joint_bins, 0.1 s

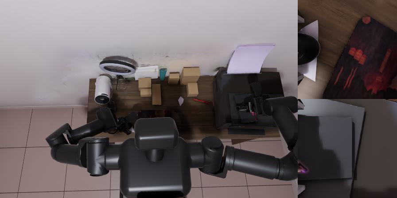R joints 126 -70 -111 -110 -88 54 9, 278 -558 207, 25 3 -97, 11 -99 0, 107. L joints -18 59 -57 -135 40 73 1, 224 164 14, 11 -23 -97, -91 -41 0, 83. Camera -40 22 1332, 33 -1 -95, -3 -100 0

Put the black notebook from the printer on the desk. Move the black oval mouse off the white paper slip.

128 128 128 129 128 128 129 255 128 128 128 128 128 128 128 197
